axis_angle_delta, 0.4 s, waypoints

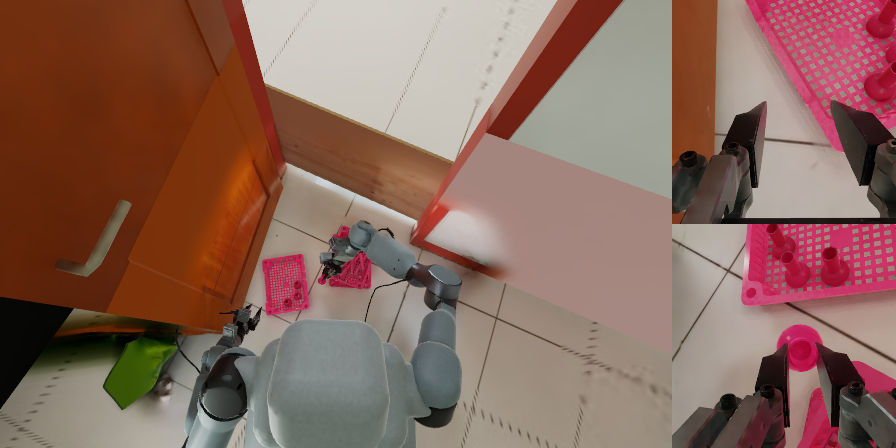R 353 61 124, -40 48 -78, 91 26 -31, 18. L 219 333 103, 69 -18 -71, -26 -97 0, 41. Camera 72 -5 1491, 36 2 -93, 5 -100 0

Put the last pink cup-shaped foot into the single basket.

right position: 2.3 10.9 -2.9; rotation: 0.01 -0.61 -0.79 18.4; gripper: 0.2
left position: 0.0 0.0 0.0; rotation: 0.16 0.75 0.64 0.1; gripper: 4.2
